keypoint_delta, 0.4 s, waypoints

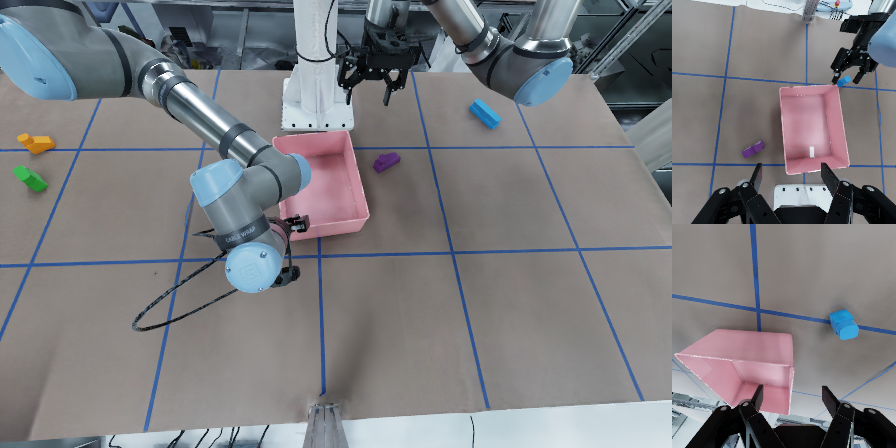R -111 648 305, -3 78 62, -98 10 -17, 87. L 94 480 537, -6 99 -14, -99 -8 -10, 87. Camera 789, 4 91 42, 100 -5 0

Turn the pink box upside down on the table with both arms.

R497553535466504494534497505 L500500500534502504465497497
